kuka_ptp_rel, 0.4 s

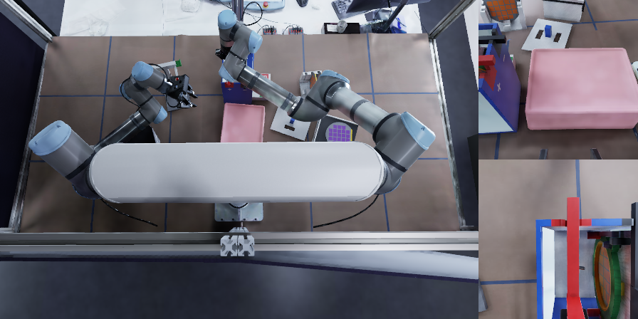R joints 48 -14 60 -103 120 55, 647 33 292, 0 0 -100, -6 -100 0, 14. L joints -54 -109 -110 -125 -146 19, 434 204 302, -7 -57 -82, -99 11 1, 42. Camera -141 -15 1607, 21 1 -98, -1 -100 -1

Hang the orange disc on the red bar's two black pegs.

R: PTP_REL {A1 -0.22, A2 -0.30, A3 -0.27, A4 0.67, A5 -0.12, A6 0.21}
R: GRIP(0.0)
L: GRIP(42.0)
